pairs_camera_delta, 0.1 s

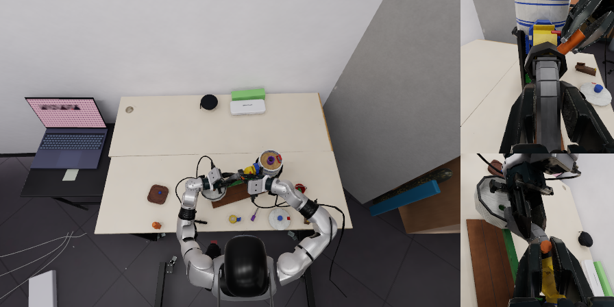R 51 98 931, -84 -15 52, 5 -98 -21, 11. L 15 101 973, 95 -19 25, 29 85 -45, 22. Camera 1116, -1 -44 -90

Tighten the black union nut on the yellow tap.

R: position x=+1 y=+7 z=+2 rotation rx=+9.5 ry=-1.7 rz=+1.0 grip=-11 | L: position x=+0 y=+0 z=+0 grip=-12
